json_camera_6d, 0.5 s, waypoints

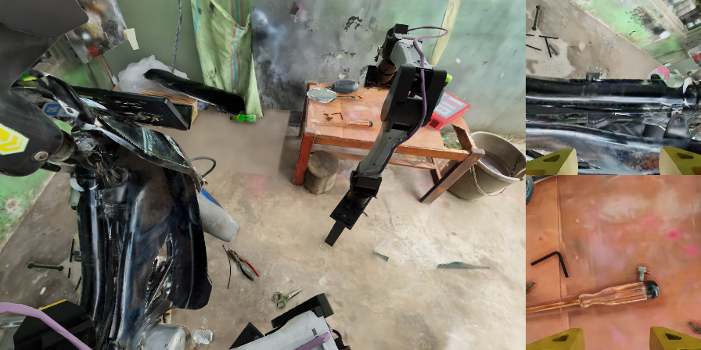R 421 -331 931, 12 14 98, 98 17 -14, 31. L -266 198 310, -71 -17 68, 3 -98 -21, 39. Camera 1151, 0 -58 -81
{"right": {"position": [0.421, -0.331, 0.931], "rotation": [0.187, -0.976, 0.112, 0.975, 0.171, -0.140], "gripper": 0.031}, "left": {"position": [-0.266, 0.198, 0.310], "rotation": [-0.699, 0.129, -0.704, 0.033, -0.977, -0.212], "gripper": 0.039}}

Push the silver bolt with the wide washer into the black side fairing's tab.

{"right": {"position": [0.448, -0.324, 0.949], "rotation": [0.259, -0.947, 0.188, 0.959, 0.229, -0.170], "gripper": 0.030}, "left": {"position": [-0.266, 0.198, 0.310], "rotation": [-0.699, 0.128, -0.704, 0.033, -0.977, -0.210], "gripper": 0.040}}
